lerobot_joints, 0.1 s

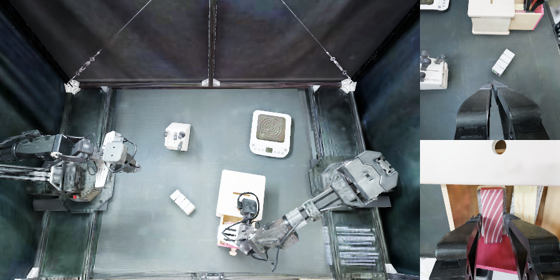R joints 30 17 9 -18 58 140, -179 -59 66, 17 22 -96, -17 -95 -25, 24. L joints 4 -51 42 -8 54 11, -3 220 268, -7 -70 -71, -100 9 0, 0. Camera -214 21 1057, 35 -1 -94, -1 -100 1
{"right_j1.pos": 29.7, "right_j2.pos": 17.1, "right_j3.pos": 9.2, "right_j4.pos": -17.8, "right_j5.pos": 57.5, "right_j6.pos": 140.4, "right_grip.pos": 39, "left_j1.pos": 4.4, "left_j2.pos": -50.6, "left_j3.pos": 41.7, "left_j4.pos": -7.9, "left_j5.pos": 54.3, "left_j6.pos": 10.7, "left_grip.pos": 0}

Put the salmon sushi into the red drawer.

{"right_j1.pos": 29.2, "right_j2.pos": 17.6, "right_j3.pos": 10.2, "right_j4.pos": -17.9, "right_j5.pos": 56.8, "right_j6.pos": 140.6, "right_grip.pos": 0, "left_j1.pos": 4.4, "left_j2.pos": -50.6, "left_j3.pos": 41.7, "left_j4.pos": -7.9, "left_j5.pos": 54.3, "left_j6.pos": 10.7, "left_grip.pos": 0}
